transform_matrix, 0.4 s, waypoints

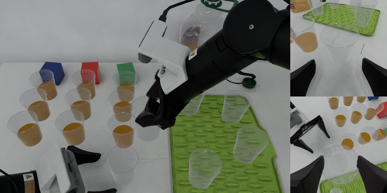R 320 11 188, 19 56 -81, 96 -29 2, 58. L 264 111 39, 42 -79 -46, -89 -46 -1, 82. Camera 27 19 511, 70 0 -71, 0 -100 0
right matrix: 0.227 0.955 0.188 0.320 0.774 -0.294 0.560 0.011 0.590 0.019 -0.807 0.188; gripper: 0.058
left matrix: 0.201 -0.887 0.415 0.264 -0.413 -0.461 -0.785 0.111 0.888 -0.014 -0.459 0.039; gripper: 0.082

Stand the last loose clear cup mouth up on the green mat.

right matrix: 0.577 0.671 0.464 0.374 0.561 -0.740 0.371 -0.100 0.593 0.046 -0.804 0.139; gripper: 0.056
left matrix: 0.198 -0.892 0.407 0.254 -0.400 -0.453 -0.797 0.126 0.895 -0.005 -0.446 0.050
